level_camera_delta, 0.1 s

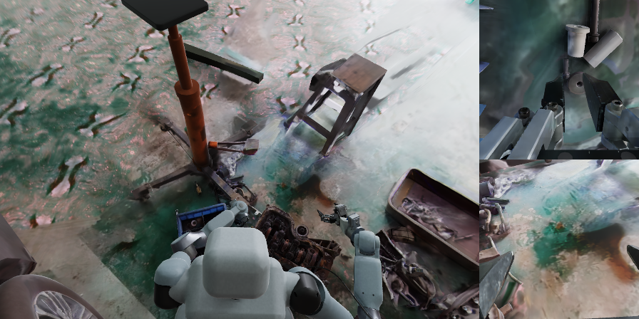R 468 1236 501, -27 58 77, 94 -3 35, 101. L 38 1587 519, 8 100 5, 86 -10 50, 19. Camera 1631, 1 84 54, 100 -1 0

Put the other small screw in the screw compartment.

L497525499499500501499
